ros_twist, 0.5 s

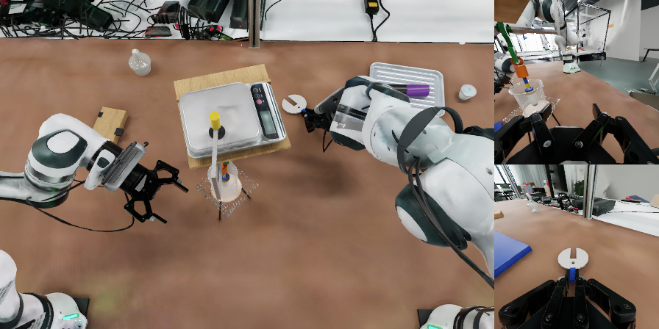R 661 -173 17, 61 54 -58, 67 -74 0, 14. L 260 185 203, -45 -83 -34, -88 48 0, 88. Camera 3 0 1023, 42 2 -91, 3 -100 -1

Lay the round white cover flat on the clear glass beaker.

right_twist: {linear: {x: -0.036, y: -0.015, z: 0.101}, angular: {x: 0.33, y: 0.51, z: -0.05}}
right_gripper: {position: 0.000}
left_twist: {linear: {x: 0.000, y: 0.000, z: 0.000}, angular: {x: 0.00, y: 0.00, z: 0.00}}
left_gripper: {position: 0.088}
